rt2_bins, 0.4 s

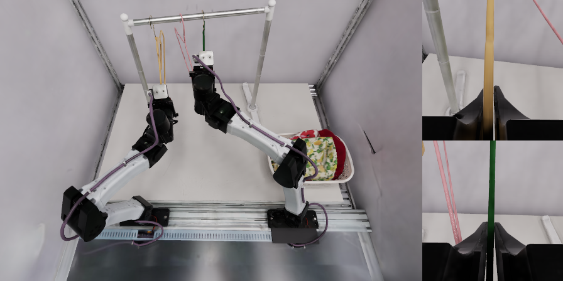R 437 57 390, 100 4 0, 4 -100 -1, 6. L 370 201 331, 99 14 4, 14 -99 2, 5. Camera -166 12 960, 49 2 -87, 1 -100 -2

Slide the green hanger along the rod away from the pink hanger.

0 131 109 135 128 129 142 255 128 128 130 127 126 128 255
